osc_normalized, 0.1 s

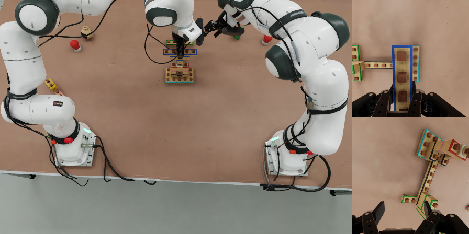R 539 -137 152, -1 50 -87, -36 81 47, 77. L 373 14 211, 0 1 -100, -100 -5 0, 32. Camera -307 -3 1138, 36 2 -93, 5 -100 -1

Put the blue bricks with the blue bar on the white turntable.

[0.007, -0.004, -0.001, -0.006, -0.005, -0.004, -0.73, 0.000, 0.000, -0.003, 0.000, 0.000, 0.000, 1.00]
